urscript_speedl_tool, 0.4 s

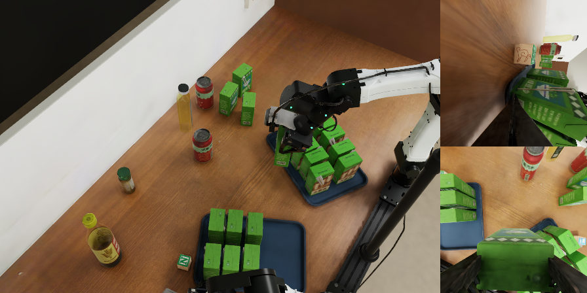R 172 898 649, -41 91 8, 18 -1 98, 55. L -42 1082 326, 6 46 89, 5 -89 45, 0. Camera 1101, 0 82 58, 100 0 0

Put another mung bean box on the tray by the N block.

speedl(in_tool([-0.094, -0.244, 0.055, 0.06, -0.06, -0.11]), a=5) # right
rq_move(169) # right
speedl(in_tool([0.000, 0.001, -0.001, 0.00, 0.00, 0.00]), a=5) # left
rq_move(255) # left
